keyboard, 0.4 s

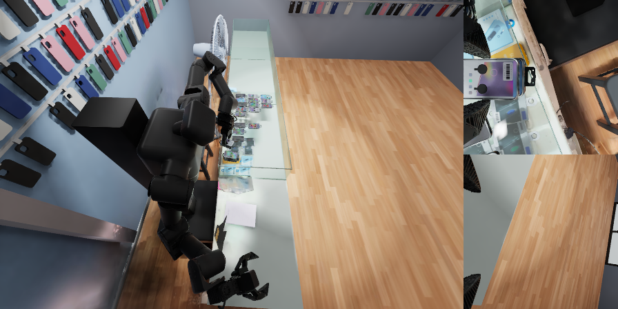R 148 888 -30, 76 60 25, 33 -2 -94, 95. L -30 1018 748, 1 100 0, 43 -1 90, 54. Camera 1208, 0 85 53, 100 0 0

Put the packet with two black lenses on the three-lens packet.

L> f2 x7
